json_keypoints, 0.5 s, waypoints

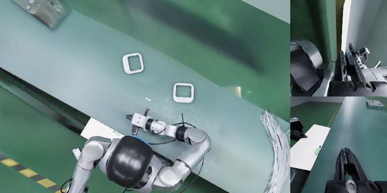R 147 111 44, -12 89 -44, 99 15 4, 0. L -16 164 5, 99 0 -14, 14 1 99, 1. Camera 93 -3 1277, 14 7 -99, 47 -88 0
{"right": {"points": [160.7, 3.9, 96.6, 136.8, 109.1, 43.2, 156.6, 112.1, 44.0]}, "left": {"points": [-135.0, 164.4, 22.6, -14.8, 164.4, 15.5, -17.8, 164.3, -4.9]}}

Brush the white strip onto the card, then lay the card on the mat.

{"right": {"points": [181.4, -9.1, 96.4, 170.5, 98.9, 44.2, 190.5, 99.3, 44.8]}, "left": {"points": [-132.3, 162.2, 21.5, -12.0, 162.6, 15.9, -14.6, 162.4, -4.0]}}
